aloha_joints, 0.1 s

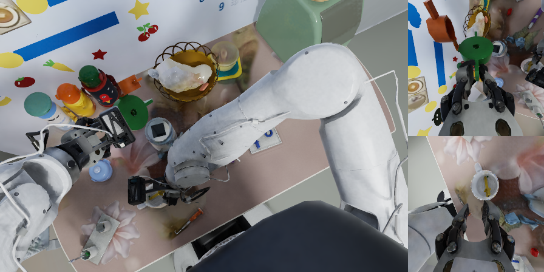R joints 32 -83 -46 -108 38 3 20, 292 69 141, -5 47 -88, 89 -37 -25, 31. L joints -70 -60 64 -113 13 -15 4, 462 66 387, 43 -59 -68, -83 4 -56, 8. Camera 213 -20 914, 22 -14 -97, -54 -84 0
[-1.224, -1.054, 1.113, -1.969, 0.232, -0.267, 0.066, 0.07, 0.554, -1.449, -0.809, -1.877, 0.660, 0.046, 0.341, 0.26]

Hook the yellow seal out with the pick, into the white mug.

[-1.224, -1.054, 1.113, -1.969, 0.232, -0.267, 0.066, 0.00, 0.573, -1.468, -0.851, -1.945, 0.526, 0.024, 0.297, 0.26]
